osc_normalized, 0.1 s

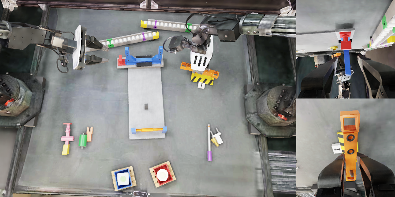R 131 -200 60, -17 -11 -98, 95 -27 -14, 18. L 164 145 85, 7 -79 -61, 100 8 1, 35. Camera -209 -11 784, 29 0 -96, 3 -100 1

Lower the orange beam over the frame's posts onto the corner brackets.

[0.002, 0.002, 0.000, 0.000, 0.000, 0.000, 1.00, 0.000, 0.000, 0.000, 0.000, 0.000, 0.000, 0.02]
